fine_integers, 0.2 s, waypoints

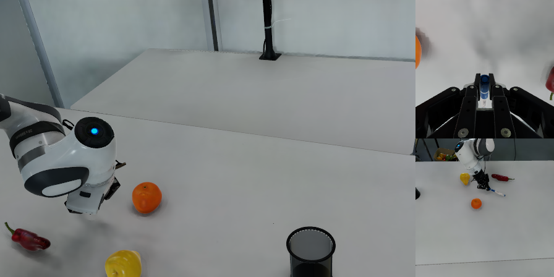R 549 160 59, 17 51 -84, -94 33 1, 16. Camera 48 -620 757, 66 52 -54, 54 -83 -14
54942,16031,5883,-15277,21596,4624,1576

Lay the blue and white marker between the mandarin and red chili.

54128,16017,3817,-15176,21796,4351,0
